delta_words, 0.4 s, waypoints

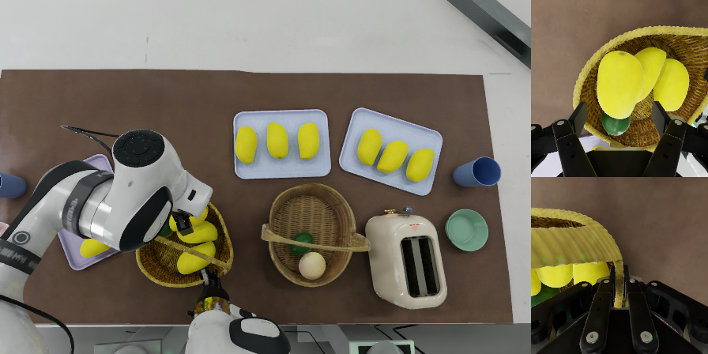R -120 777 -142, -13 94 31, 36 33 -87, 11. L -197 723 23, -7 97 -24, 38 -20 -90, 77. Camera 851, 2 99 16, 100 -2 0

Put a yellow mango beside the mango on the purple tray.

R left 1 tipaway 0 close 11 L left 4 down 49 near 13 tipaway 0 open 1
